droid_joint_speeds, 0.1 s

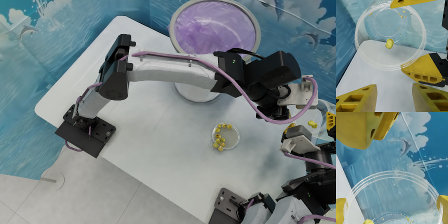R joints -30 40 12 24 -52 -68, 271 -318 225, 93 37 -4, 19 -38 90, 93. L joints -63 125 118 -29 5 10, 265 -246 239, 29 -76 -58, -95 -29 -9, 36. Camera -99 -69 758, 35 18 -92, 49 -87 1

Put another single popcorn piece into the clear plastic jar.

[0.00, 0.00, 0.00, 0.00, 0.00, 0.00, 0.09, 0.01, -0.08, -0.17, -0.43, -0.05, 0.56, 0.61]
